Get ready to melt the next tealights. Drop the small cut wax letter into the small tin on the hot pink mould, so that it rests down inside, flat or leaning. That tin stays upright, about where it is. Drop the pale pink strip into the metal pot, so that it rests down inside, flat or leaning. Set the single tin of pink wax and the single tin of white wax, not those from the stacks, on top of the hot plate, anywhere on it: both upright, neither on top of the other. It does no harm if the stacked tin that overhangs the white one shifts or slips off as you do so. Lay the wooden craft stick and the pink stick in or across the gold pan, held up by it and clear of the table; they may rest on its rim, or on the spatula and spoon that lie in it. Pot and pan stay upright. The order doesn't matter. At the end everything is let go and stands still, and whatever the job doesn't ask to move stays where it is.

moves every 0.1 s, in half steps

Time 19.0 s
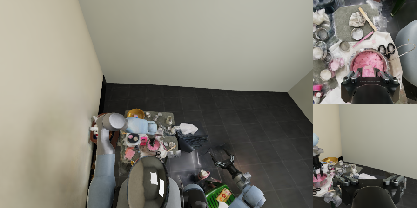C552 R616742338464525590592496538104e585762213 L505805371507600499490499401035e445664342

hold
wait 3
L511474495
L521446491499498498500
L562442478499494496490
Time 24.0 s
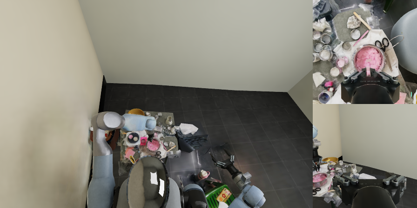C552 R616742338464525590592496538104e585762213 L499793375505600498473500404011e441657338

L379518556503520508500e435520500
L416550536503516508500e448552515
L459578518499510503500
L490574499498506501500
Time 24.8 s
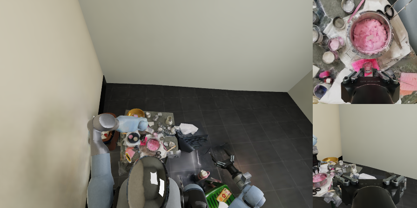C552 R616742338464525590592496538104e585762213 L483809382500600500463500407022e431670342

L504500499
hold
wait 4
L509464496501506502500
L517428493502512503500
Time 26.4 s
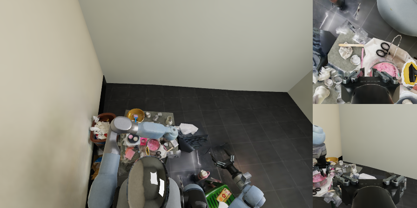C552 R616742338464525590592496538104e585762213 L527794370487598516419499441021e454683347

L570568471498514497500e500760486
L537576483496506498500e499696472
L512556485493500497500e498600479
L502520489
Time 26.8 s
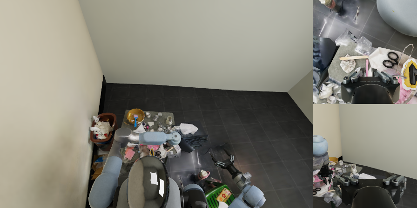C552 R616742338464525590592496538104e585762213 L535806366489598515415499447021e454719344

L502498503
L501498504
L499498503
hold
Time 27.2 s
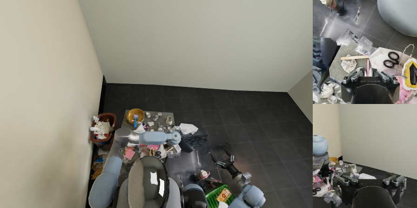C552 R616742338464525590592496538104e585762213 L536806366490598515415500447021e454719344

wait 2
L498522504
L496542508
L492546505
L493536504
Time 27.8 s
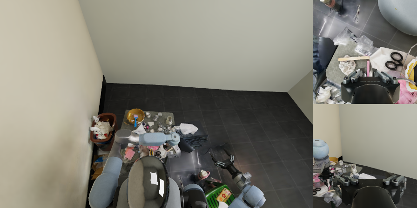C552 R616742338464525590592496538104e585762213 L535812368490598516415500447021e454723343

L495524503
L497518502
L498512501
L499510498
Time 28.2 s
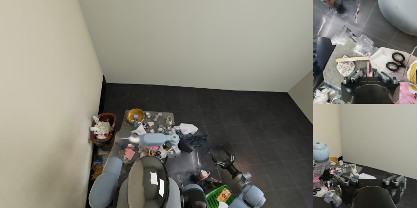C552 R616742338464525590592496538104e585762213 L535815368490598516415500447021e454724342

L499508496500500500479
L499506496500500500479
L499506496500500500489
L498504497500500500495
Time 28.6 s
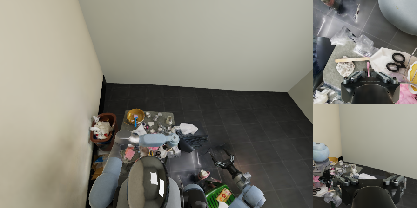C552 R616742338464525590592496538104e585762213 L535816368490598516415500447006e454725342

L498504497500500500495
L501504497498500501495
L502488496
L503470493
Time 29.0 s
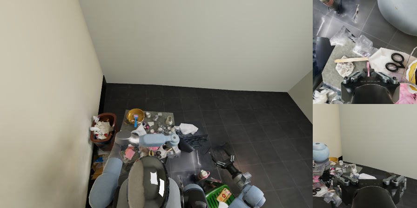C552 R616742338464525590592496538104e585762213 L534815367489598515415499447006e454725342

L507452496e502460513
L508444502e501452516
L505464508
L504486502
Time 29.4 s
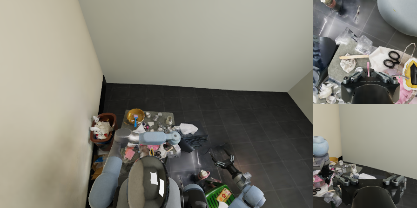C552 R616742338464525590592496538104e585762213 L535807367489598515415499447006e454720344

L503498498e501494502
Le502490503
L501496502
L501496502
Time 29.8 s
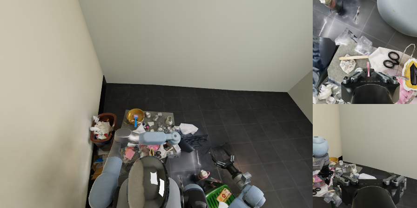C552 R616742338464525590592496538104e585762213 L535807367490598515415499447006e454721343

L503496501
hold
Le501492502
Le499490503
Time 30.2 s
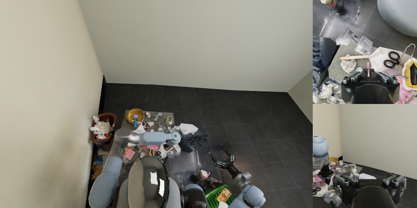C552 R616742338464525590592496538104e585762213 L536807367490598515415499447006e453720344

Le499490503
L487472513503502501495
L476442525
L446444567504506502495e454426518
L421464595504508502495e438434512
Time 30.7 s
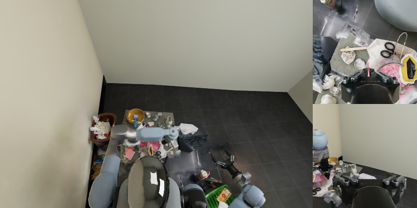C552 R616742338464525590592496538104e585762213 L529799374490598516413499451006e448711346

L404476609507506503495
L406480608506508501495
L411482604504508502495
L409482605504506502495e456448498
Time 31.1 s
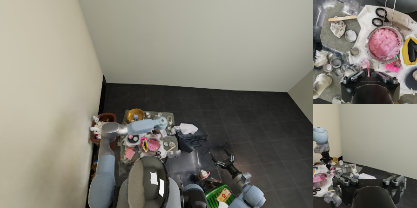C552 R616742338464525590592496538104e585762213 L511795395490598519409499457006e435704345

L412482606506508501495e462446496
L401478611508508504495
L405482606507508503495
L409482605506508501495
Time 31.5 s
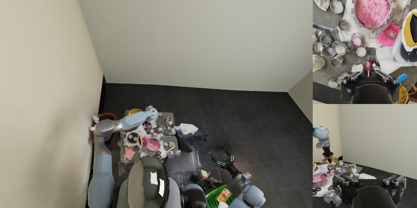C552 R616742338464525590592496538104e585762213 L493792416491597523406500466006e429698345

L406482605504506502495
L405482606504506502495
L411516597506506501495
L417548588506504501495
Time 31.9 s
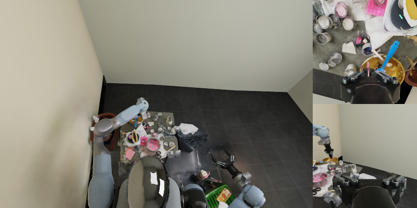C552 R616742338464525590592496538104e585762213 L476792436493596527404500472006e428698344

L447580547
L474592519501500502495
L492578503
L493560497
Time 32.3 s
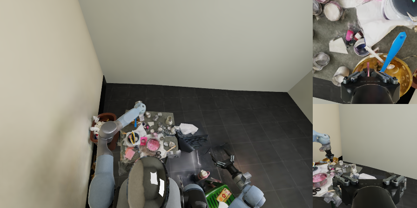C552 R616742338464525590592496538104e585762213 L472808440492596528404500474006e432706345

L496528501500500500515
L497512499500500500515
L497500502500500500511
L497500502
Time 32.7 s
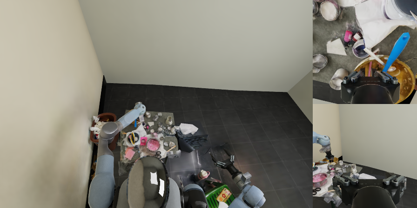C552 R616742338464525590592496538104e585762213 L471810440492596528403500474018e433708345

hold
hold
hold
L500464500500506500500
L500428500501510502500
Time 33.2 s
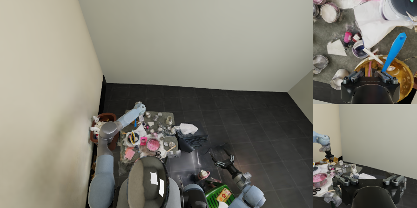C552 R616742338464525590592496538104e585762213 L471807440493596528403499476018e431705344

L519396485503520501500
L542388463503532498500
L572434431503540498500
L588480408503542501500
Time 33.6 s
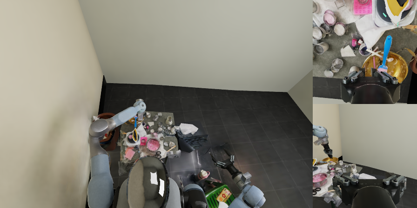C552 R616742338464525590592496538104e585762213 L481790431499595531400500498018e421695342

L600512391500546500500
L597516396502548499500
L592518396502548499500
L593520393502548499500
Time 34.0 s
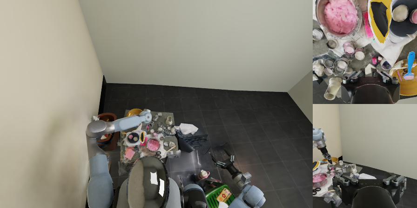C552 R616742338464525590592496538104e585762213 L498793413509595531404500528018e418694341

L592520392502548499500
L591522390500548500500e520486508
L593522391500546500500e532482512
L589516398502546499500
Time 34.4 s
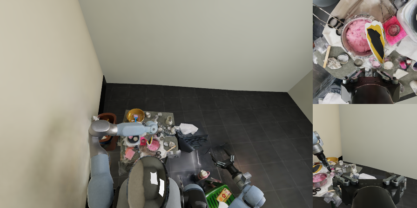C552 R616742338464525590592496538104e585762213 L520798388521594527421500562018e423693343

L587518400502542499500
L588520397500538500500
L584522402499534498500e560494515
L574520416499528498500e559490514
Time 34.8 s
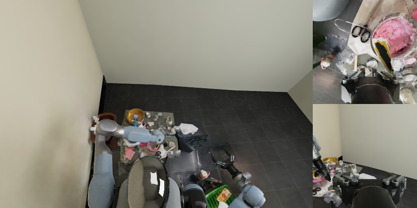C552 R616742338464525590592496538104e585762213 L538802368529593521440500580018e432694345

L550524445501516502500
L540528466500508500500
L517520486
L503506498
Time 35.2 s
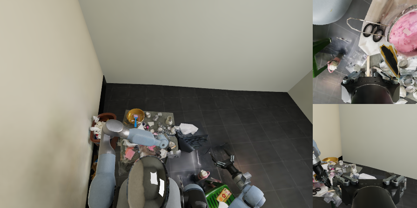C552 R616742338464525590592496538104e585762213 L545806361530594519445500584018e439696347

hold
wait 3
L505522508
L513544513
L512548507
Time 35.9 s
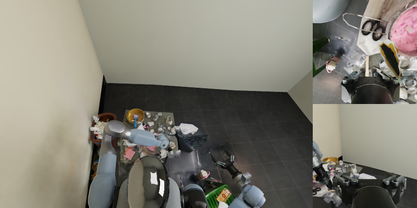C552 R616742338464525590592496538104e585762213 L546811363530593520445500584018e441698347

L509536506
L505522504
L503512501
L502506499500500500481
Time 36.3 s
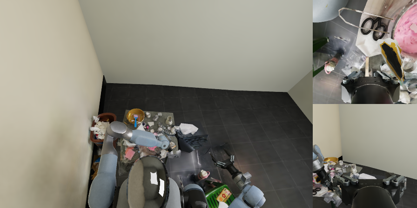C552 R616742338464525590592496538104e585762213 L547814364530593520445500583015e443701347

L502504499500500500481
L501502497500500500490
L501502497500500500493
L495488496500500500493
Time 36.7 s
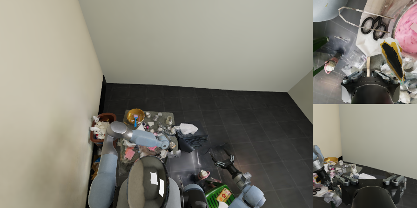C552 R616742338464525590592496538104e585762213 L547814364530593520445500583008e443701347

L490474492500500500493
L488458493
L487452492
L494470494
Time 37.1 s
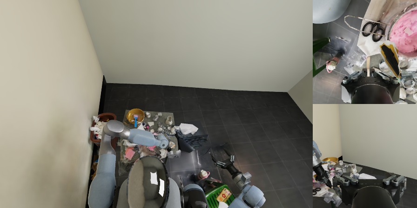C552 R616742338464525590592496538104e585762213 L545807363530593520445500583008e440697347

L499488498
hold
hold
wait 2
L484460494500496500493
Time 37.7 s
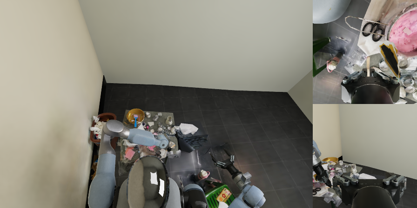C552 R616742338464525590592496538104e585762213 L544806362529594520444500583008e438695346

L471422488500494500493
L446410516502490499493
L422418542502486499493
L404450575504482499493
